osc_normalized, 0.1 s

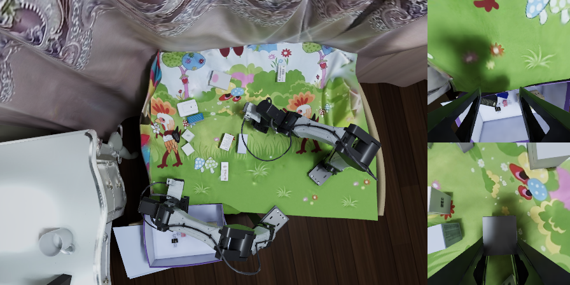R 368 -100 38, 49 19 -85, 40 -92 3, 34. L 348 358 68, 9 -14 -99, -78 -63 2, 65. Camera 335 159 1288, 6 -6 -100, -70 -71 0

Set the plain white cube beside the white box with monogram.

[0.000, 0.001, -0.006, 0.003, 0.006, 0.002, 0.41, 0.050, -0.069, 0.018, -0.010, -0.011, -0.020, -0.40]
